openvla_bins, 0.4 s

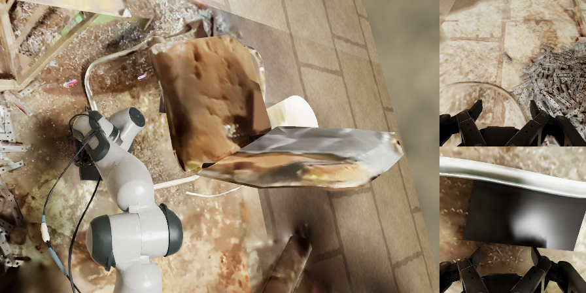R -518 13 1496, -76 29 58, 32 95 -7, 89. L -893 260 421, -75 -24 62, 65 -10 75, 89. Camera 1376, 70 -26 -67

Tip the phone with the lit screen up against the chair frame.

129 129 128 109 129 104 255 128 128 128 128 128 128 255
